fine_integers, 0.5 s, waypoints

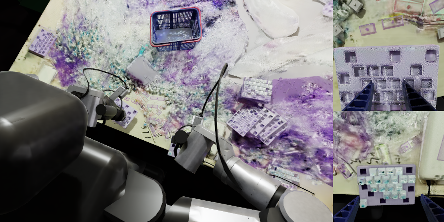R 202 -289 115, 17 1 -98, 9 -100 0, 86. L 219 58 55, 22 -5 -97, -22 -98 0, 41. Camera 125 -218 925, 20 9 -98, 38 -93 0
20209,-28861,11509,-31221,-1341,-2729,8560,21914,5818,5546,30773,-3429,3508,4111

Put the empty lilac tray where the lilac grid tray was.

20222,-28856,11513,-31218,-1355,-2746,8594,21733,5862,3721,30806,-3453,3527,3034
